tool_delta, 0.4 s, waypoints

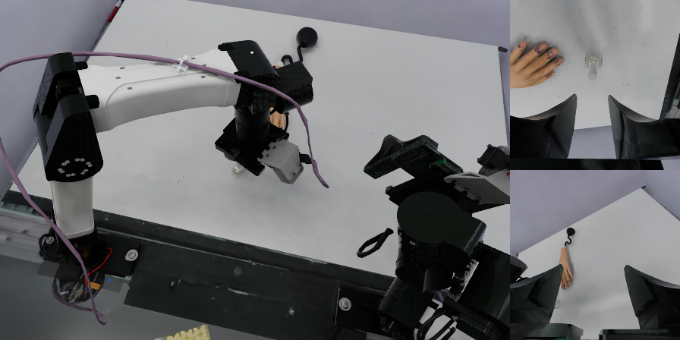R 236 450 247, 35 11 93, 83 42 -36, 93. L -37 610 357, -1 100 0, -60 0 -80, 46. Camera 722, -1 89 45, 100 1 0

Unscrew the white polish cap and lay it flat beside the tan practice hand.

R500500500 L501500553500500499499
